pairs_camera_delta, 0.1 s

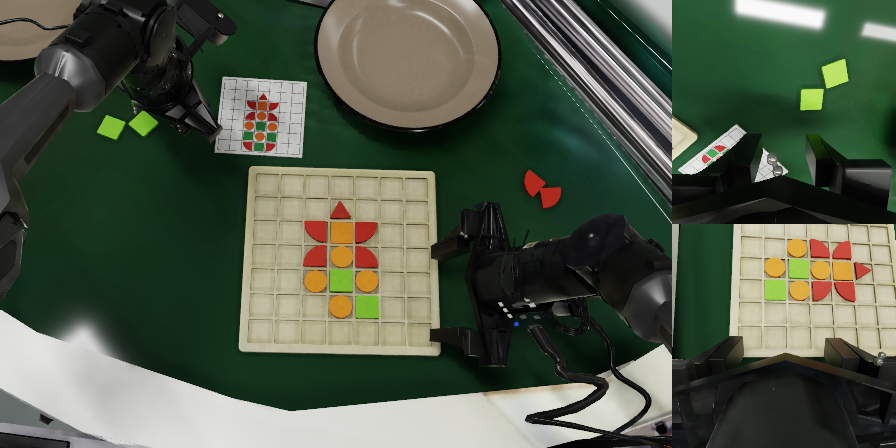R 115 74 852, -56 20 81, 3 -96 26, 76. L -189 -132 891, -4 18 98, -76 -65 9, 37. Camera 865, 5 -36 -93

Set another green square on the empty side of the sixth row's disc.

R: position x=-2 y=+6 z=+10 rotation rx=-1.5 ry=+0.4 rz=-0.8 grip=-1 | L: position x=-14 y=-12 z=-4 rotation rx=-1.7 ry=+0.7 rz=-0.2 grip=+3
